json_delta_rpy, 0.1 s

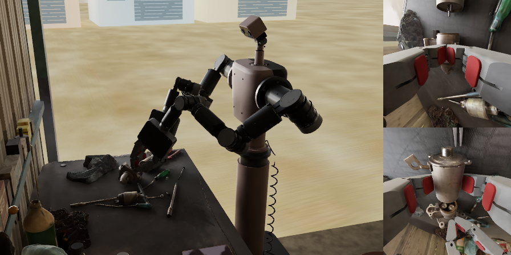R 504 -86 26, 38 16 -91, -67 73 -15, 44. L 576 22 64, 41 -40 -82, -60 56 -57, 11. Base. Camera 745 1661 856, -24 -91 -34, -97 25 0

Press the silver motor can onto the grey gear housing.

{"right": {"grip": 0.41}, "left": {"position": {"x": 0.6, "y": -0.3, "z": -0.9}, "rotation": {"roll": -0.1, "pitch": 0.1, "yaw": 0.1}}}
